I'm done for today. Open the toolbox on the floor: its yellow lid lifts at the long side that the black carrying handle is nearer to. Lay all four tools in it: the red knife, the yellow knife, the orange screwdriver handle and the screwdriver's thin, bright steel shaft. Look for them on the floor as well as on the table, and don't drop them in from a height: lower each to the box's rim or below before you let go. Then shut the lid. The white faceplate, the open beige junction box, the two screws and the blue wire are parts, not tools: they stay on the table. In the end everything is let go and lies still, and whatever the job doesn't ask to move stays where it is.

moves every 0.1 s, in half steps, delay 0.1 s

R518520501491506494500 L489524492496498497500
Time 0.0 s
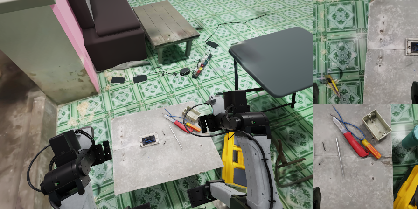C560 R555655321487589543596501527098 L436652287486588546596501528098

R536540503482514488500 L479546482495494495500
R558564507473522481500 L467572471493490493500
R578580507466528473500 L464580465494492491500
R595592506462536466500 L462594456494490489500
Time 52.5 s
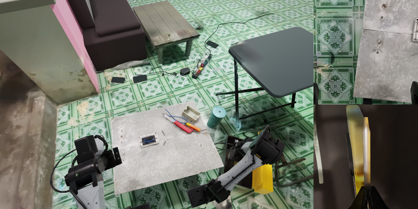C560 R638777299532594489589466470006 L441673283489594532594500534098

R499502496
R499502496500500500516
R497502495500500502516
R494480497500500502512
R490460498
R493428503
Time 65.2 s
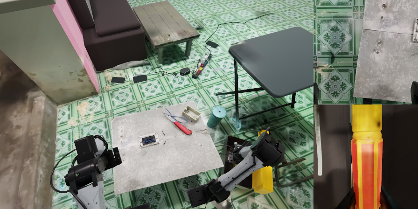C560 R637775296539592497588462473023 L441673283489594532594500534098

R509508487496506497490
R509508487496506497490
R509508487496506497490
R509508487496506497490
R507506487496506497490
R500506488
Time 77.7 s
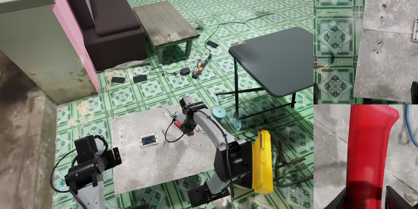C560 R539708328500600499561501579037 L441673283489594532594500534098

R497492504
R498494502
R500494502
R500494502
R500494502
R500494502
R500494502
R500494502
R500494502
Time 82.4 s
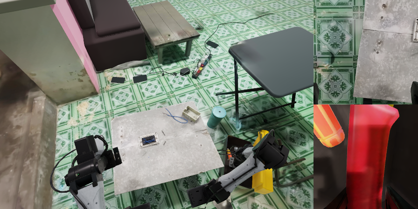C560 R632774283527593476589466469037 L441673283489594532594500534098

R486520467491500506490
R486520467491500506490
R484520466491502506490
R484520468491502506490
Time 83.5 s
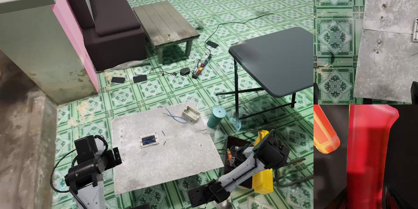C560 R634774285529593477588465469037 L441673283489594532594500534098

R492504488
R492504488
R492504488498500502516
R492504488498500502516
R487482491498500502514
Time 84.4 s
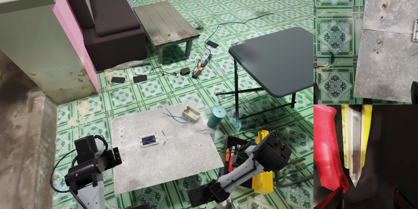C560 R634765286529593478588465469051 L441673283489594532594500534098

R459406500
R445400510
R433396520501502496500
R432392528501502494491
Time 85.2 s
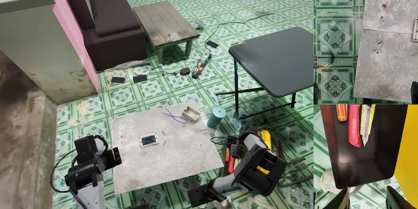C560 R618726294529593479590466472036 L441673283489594532594500534098

R601392495513500498491
R623430475509496506487
R634458469508490512490
R637490463505486517488
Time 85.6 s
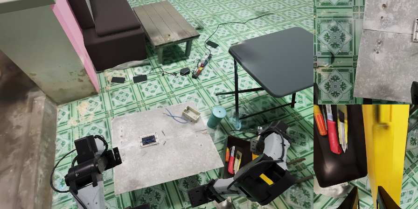C560 R636705293533594487586465463018 L441673283489594532594500534098

R633512462504482521492
R618538468504482521489
R609556472506482520493
R569588479503484517500
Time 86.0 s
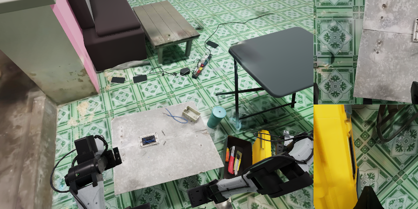C560 R660703287529595491588470463000 L441673283489594532594500534098

R538608485501486515500
R510610490500490512500
R488616488497492514500
R479610482497496518500
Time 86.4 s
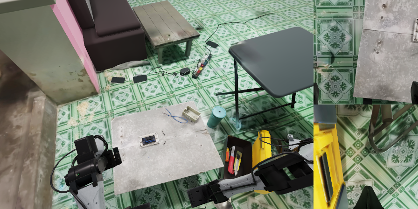C560 R669712287529595495590471467000 L441673283489594532594500534098

R479600480497498518500
R481578480497498516500
R481562480495498513500
R481552482495498513500
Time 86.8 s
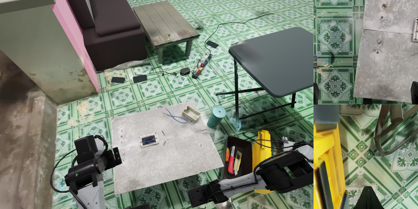C560 R669720286528596496591473468000 L441673283489594532594500534098

R483550482495498513500
R483550482495498513500
R483550482495498513500
R483550482495498513500
R483548482495498513500
R485542485498500510500
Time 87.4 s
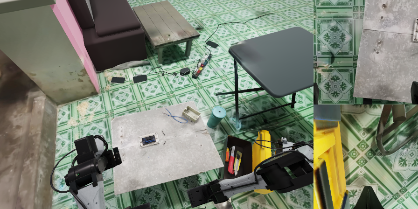C560 R668722286526597495591474469000 L441673283489594532594500534098

R492524490
R497512495
R497510495
R497510495
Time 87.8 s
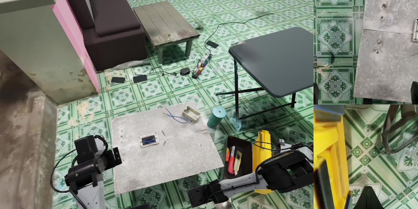C560 R667725285524597494592476469000 L441673283489594532594500534098

R496510497
R497510495
R494510497
R494510497
R496508497
R496508497
R496508497
R496508497
R496508497
R496508497
R496506497
R498504498
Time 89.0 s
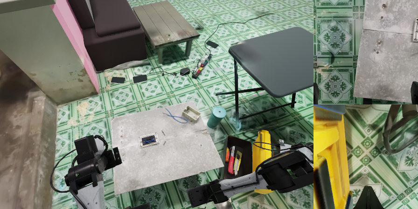C560 R667726284523597494592476469000 L441673283489594532594500534098

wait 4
R487496504
R476490510
R462482515500500502500
R459466521
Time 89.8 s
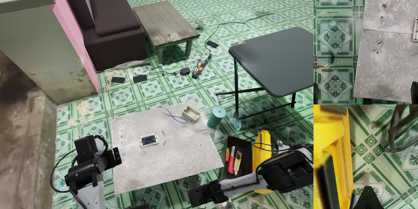C560 R664728283520598493593479469000 L441673283489594532594500534098

R449452533501500496500
R444446538503502494500
R429458541502500498500
R417470541
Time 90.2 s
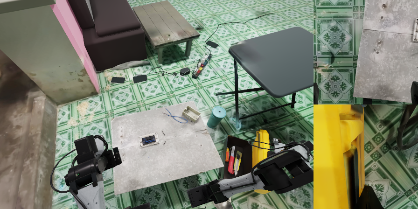C560 R657725286520598493593479469000 L441673283489594532594500534098

R409482542502502502500
R404488543
R402500542504504503500
R403510540506506501500
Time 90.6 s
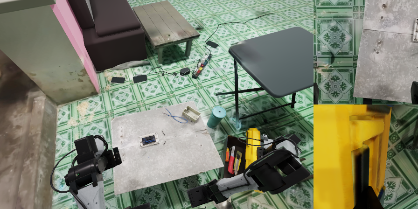C560 R643725291517598492594481470000 L441673283489594532594500534098

R409522538508506500500
R414528536509508498500
R423534532511508496500
R431538530511508496500
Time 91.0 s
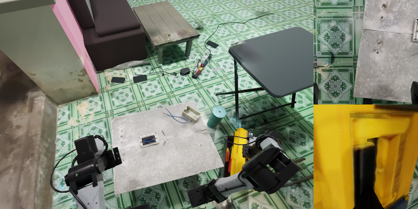C560 R629731296516598493594482470000 L441673283489594532594500534098

R442538526513508494500
R451538523513506494500
R458538518511506494500
R462538515509504496500
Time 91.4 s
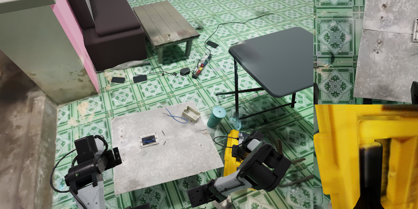C560 R621739298519598498593482469000 L441673283489594532594500534098

R469538512506504499500
R472540507
R473544505
R469552504501502506500
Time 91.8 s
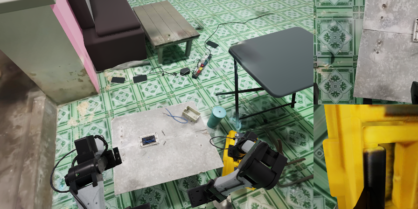C560 R618743300523597502592478467000 L441673283489594532594500534098

R500500500500500500500
R500500500500500500500
R506492511
R504492509
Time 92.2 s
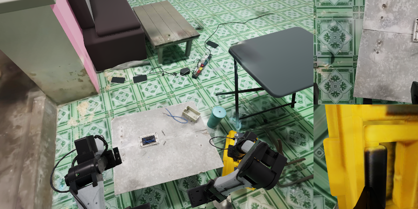C560 R618743300524597502592478467000 L441673283489594532594500534098

R505492507
R503494507
R502472509
R502452511
R504422513505500497514
R515394527510500490514
R520370534515500487538
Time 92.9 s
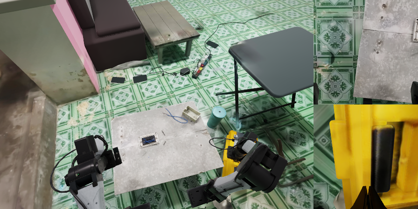C560 R615739297519598497593481468008 L441673283489594532594500534098

R517364528514500489529
R512374521514500489540
R509384516512502488528
R506404509512502490540
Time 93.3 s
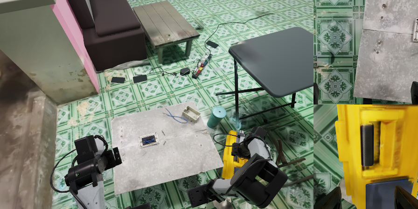C560 R615722297520598498593481468062 L441673283489594532594500534098

R505416507512502490529
R506438509510500490515
R510454514510500490500
R511466516510500492500
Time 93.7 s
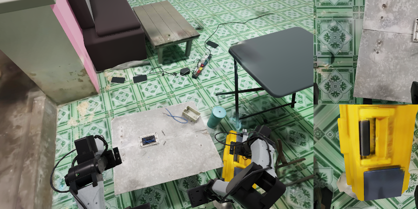C560 R613714296520598499593480468097 L441673283489594532594500534098

R511468516508500491500
R509468516508500491500
R511468516508500491500
R511468516508500491500
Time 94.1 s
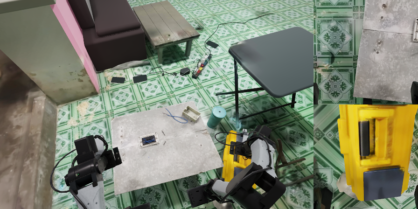C560 R613714296521598499593480468097 L441673283489594532594500534098

R511468514510500492500
R511468516510500492500
R509468516508500491500
R509468516508500491500
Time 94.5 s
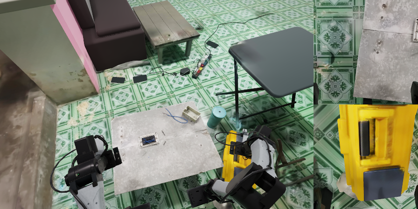C560 R613714296521598499593480468097 L441673283489594532594500534098

R511468516508500491500
R511468514510502492500
R511468514510502492500
R509468516508500491500
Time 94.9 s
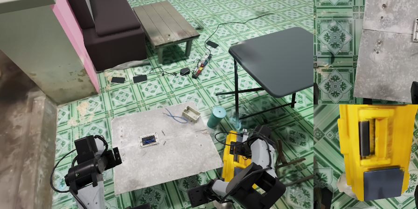C560 R613714296521598499593480468097 L441673283489594532594500534098

R509468516508500491500
R511468516508500491500
R511468514510500492500
R511468514510502492500
R509468516508500491500
R509468516508500491500
R509468516508500491500
R511468514510500492500
done
